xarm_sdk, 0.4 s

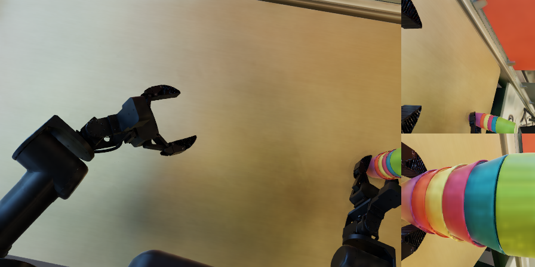R 371 -474 36, 78 -37 -50, -42 -91 1, 66. L 377 73 243, 43 -75 -51, -87 -50 -1, 105. Camera 184 13 1093, 18 3 -98, 17 -98 0
right.set_servo_cartesian([370.8, -473.9, 35.7, 179.0, -59.9, -23.8])
right.set_gripper_position(532)
left.set_servo_cartesian([377.2, 72.6, 243.2, -179.4, -59.6, -60.5])
left.set_gripper_position(850)

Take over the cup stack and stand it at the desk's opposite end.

right.set_servo_cartesian([372.0, -475.9, 24.6, 178.9, -60.2, -23.7])
right.set_gripper_position(387)
left.set_servo_cartesian([377.4, 72.4, 243.2, -179.3, -59.7, -60.6])
